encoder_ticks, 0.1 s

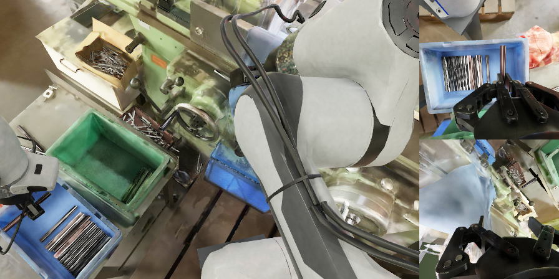R joints -4 -62 -8 -161 -2 127 -10, 350 -360 401, 48 2 -88, -1 100 2, 88. L joints -33 -25 2 -166 7 128 14, 242 176 143, -13 20 -97, 80 60 1, 12. Camera 45 -143 848, 39 -18 -90, -21 -97 11
2004,1337,1961,218,2020,3495,1938,88,1668,1765,2065,157,2125,3510,2212,12

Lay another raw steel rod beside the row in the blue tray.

2004,1337,1961,218,2020,3495,1938,88,1660,1800,2065,157,2099,3560,2186,0
